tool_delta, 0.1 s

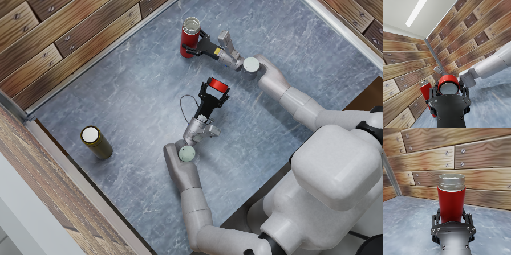R -2 1389 775, -87 1 50, 50 1 87, 66. L 94 1328 556, 47 -34 82, 84 47 -28, 68. Camera 1508, 0 96 29, 100 0 0

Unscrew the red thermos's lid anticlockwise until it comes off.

R492498500502500498459 L500498500501500500460
